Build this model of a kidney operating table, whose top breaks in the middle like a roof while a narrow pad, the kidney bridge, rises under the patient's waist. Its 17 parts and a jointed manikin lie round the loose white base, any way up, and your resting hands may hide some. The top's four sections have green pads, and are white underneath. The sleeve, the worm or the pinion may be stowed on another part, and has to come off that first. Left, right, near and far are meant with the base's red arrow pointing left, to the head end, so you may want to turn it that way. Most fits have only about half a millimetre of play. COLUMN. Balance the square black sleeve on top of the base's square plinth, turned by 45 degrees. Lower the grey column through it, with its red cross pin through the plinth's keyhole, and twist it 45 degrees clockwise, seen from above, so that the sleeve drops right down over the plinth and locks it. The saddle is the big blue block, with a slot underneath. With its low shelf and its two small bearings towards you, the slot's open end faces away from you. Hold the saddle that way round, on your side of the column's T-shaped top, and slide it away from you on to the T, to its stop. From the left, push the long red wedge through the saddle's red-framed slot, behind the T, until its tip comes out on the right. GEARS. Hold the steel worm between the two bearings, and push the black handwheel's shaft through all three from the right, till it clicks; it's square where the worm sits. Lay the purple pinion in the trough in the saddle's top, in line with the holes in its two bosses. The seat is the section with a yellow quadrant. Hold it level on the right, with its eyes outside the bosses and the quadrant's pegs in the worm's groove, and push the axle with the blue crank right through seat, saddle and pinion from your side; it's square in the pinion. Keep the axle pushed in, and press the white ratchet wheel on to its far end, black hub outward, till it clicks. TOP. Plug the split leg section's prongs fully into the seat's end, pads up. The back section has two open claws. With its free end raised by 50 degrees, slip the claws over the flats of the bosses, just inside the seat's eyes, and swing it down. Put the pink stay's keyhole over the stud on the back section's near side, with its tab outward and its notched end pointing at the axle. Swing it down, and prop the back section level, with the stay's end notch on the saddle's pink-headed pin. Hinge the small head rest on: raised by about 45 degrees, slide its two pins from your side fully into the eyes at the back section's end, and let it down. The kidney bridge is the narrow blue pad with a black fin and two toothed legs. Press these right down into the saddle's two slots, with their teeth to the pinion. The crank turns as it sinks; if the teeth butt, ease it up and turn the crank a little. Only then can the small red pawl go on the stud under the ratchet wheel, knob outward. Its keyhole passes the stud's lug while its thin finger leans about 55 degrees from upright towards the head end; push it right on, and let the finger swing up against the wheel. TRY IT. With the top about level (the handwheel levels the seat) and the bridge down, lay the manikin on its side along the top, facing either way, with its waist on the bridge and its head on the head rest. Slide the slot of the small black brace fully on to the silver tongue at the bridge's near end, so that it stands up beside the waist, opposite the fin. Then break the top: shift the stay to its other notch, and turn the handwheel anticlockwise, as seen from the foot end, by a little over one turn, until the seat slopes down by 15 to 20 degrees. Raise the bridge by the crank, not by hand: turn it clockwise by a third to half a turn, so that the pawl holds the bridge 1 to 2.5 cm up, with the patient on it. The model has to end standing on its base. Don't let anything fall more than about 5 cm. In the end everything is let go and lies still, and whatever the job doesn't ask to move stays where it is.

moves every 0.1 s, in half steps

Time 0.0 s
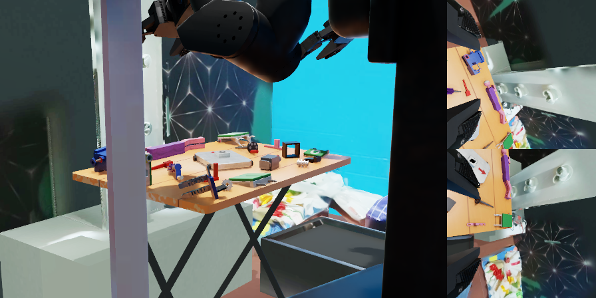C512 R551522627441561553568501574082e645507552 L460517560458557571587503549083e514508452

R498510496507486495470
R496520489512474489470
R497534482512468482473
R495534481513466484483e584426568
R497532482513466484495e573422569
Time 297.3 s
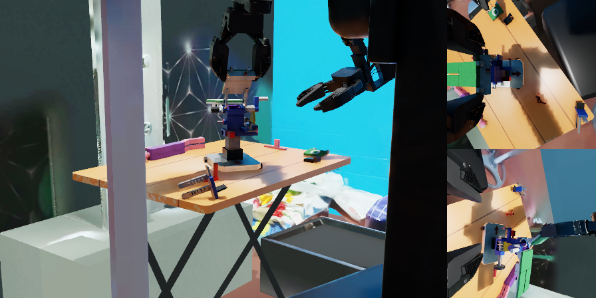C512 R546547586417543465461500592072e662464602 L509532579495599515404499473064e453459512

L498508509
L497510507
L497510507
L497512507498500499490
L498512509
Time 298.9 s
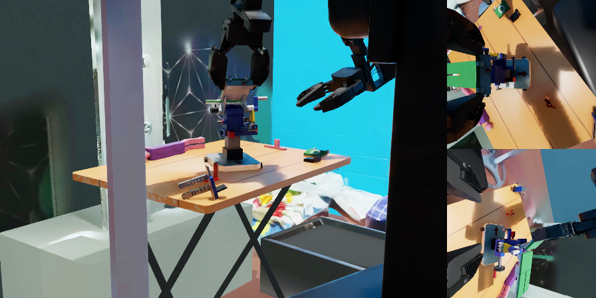C512 R546547586417543465461500592072e662464602 L508538582491595528404499473064e453464507

L505512481535500510490
L507514482535500510490
L507514482535500510490
L505516484535500508490
L505516484535500508490
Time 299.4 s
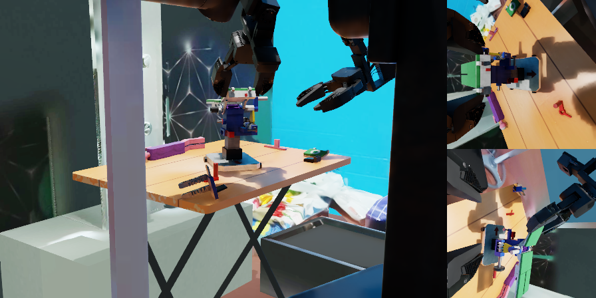C512 R546547586417543465461500592072e662464602 L508541579483580558404499473064e453473492

L504518485535500510490
L506518487534500509490
L504518488534500509490
L502520488535500510490
L503520490537500509490
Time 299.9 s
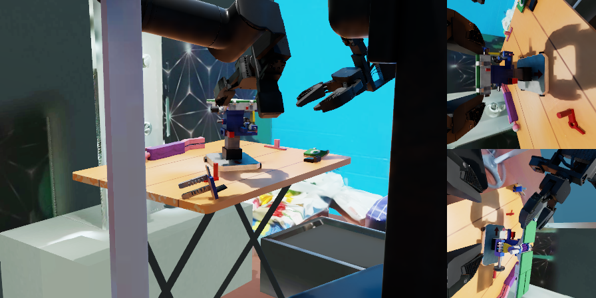C512 R546547586417543465461500592072e662464602 L509545578477555580404498473064e457482480

L502522491535498508490
L501514493519498505490
L504512495516500505490
L500512497522500508490
L501514496523500506490e527530486
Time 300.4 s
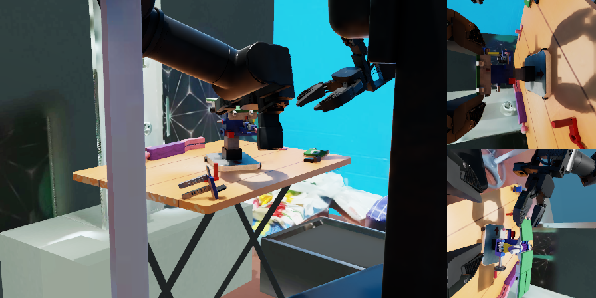C512 R546547586417543465461500592072e662464602 L509548577474534590404498473064e463489476

L503514497522500505490
L500514500522500505490
L500514500521500506490
L500510500515500504490
L500506500
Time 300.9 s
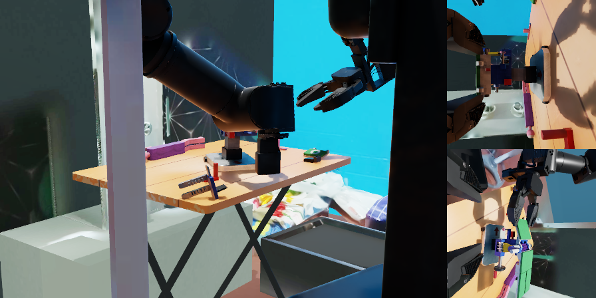C512 R546547586417543465461500592072e662464602 L509550577473518595404498473064e469495476

hold
hold
hold
R496508525509496489473 L500502497497498500514
R491516549516490477473 L500502497499498502513
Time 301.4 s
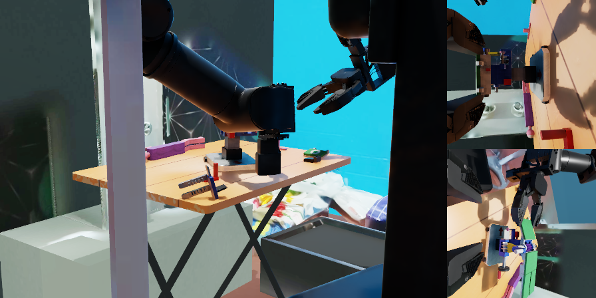C512 R546550588421549464459500591063e662463603 L509550577472518594404498472067e469495475

R483510569521488474476 L504498483500500500512
R480506569523490475488 L508492468501500498506
R481508565521490474500 L511492458
R481508565520488475500 L512492456
R480506566520490475500 L507494472
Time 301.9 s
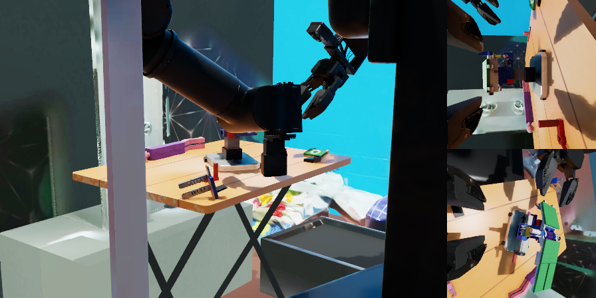C512 R544554604440574468449496586046e655466607 L511549569472518594404499472077e469495472

R482508567521490474500 L500498490
R483508566521490474500
R483510563520490475500
R485514563520490472500
R485514563520490472500
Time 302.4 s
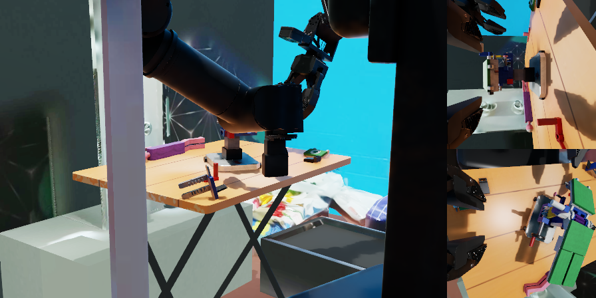C512 R541558620464591479439494579046e641473613 L512549569472518594404499472077e469494471

R485514563520490472500
R488516562520490472500
R489516558517492475500
R491512549515494478500
R496510540512494482500
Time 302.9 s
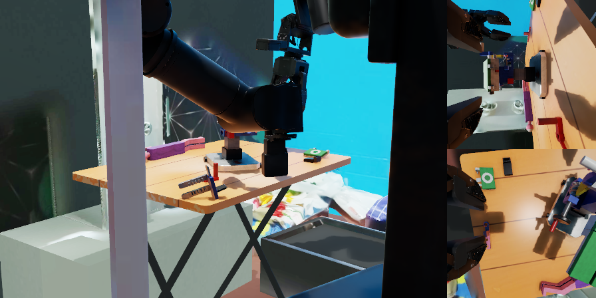C512 R539562634486599492432496573046e625475618 L511549569472518594404499472077e469494471

R497506523506496489500
R499506520505498491500
R498504522506498489500
R495504519506498489500
R497504516506498492500
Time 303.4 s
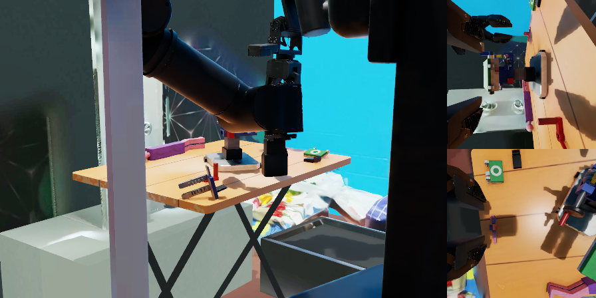C512 R538563639495600497430498571046e618475620 L511549569472518594404499472077e469494471

R499504514505498494500
R500504513502498494500
R499502514504498495500
R497502516505498494500
R498502509
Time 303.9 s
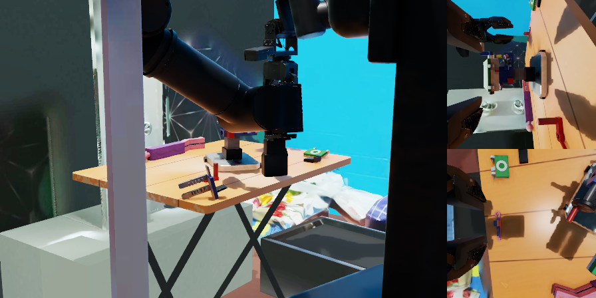C512 R538564641499600500428499570046e614475620 L511549569472518594404499472077e469494471

hold
hold
hold
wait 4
R498518496500500500481
R495536493500500500481
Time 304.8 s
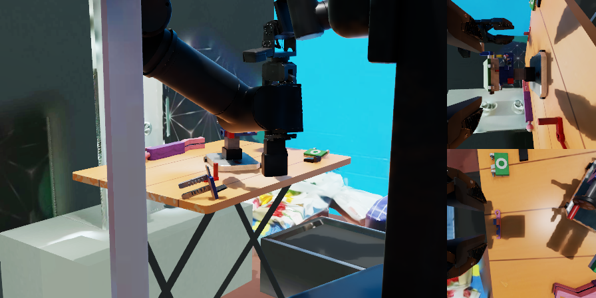C512 R537566642500600501428499570038e613475620 L511549569472518594404499472077e469494471

R498530493500500497485
R499528494500500497494
R497528497
R500526497
R501522498
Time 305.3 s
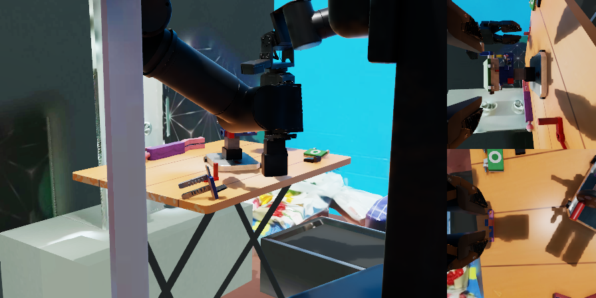C512 R536572641501600501428500570029e610478618 L511549569472518594404499472077e469494471

R500518500
R501518498
R501512498
R501512498
R500514497
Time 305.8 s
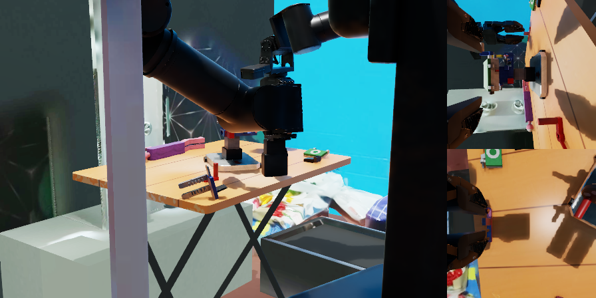C512 R536576641501600501428500570029e609479618 L511549569472518594404499472077e469494471

R501516496
R503514497
R501508498500500500471
R501504498500500500471
R500502497500500500479
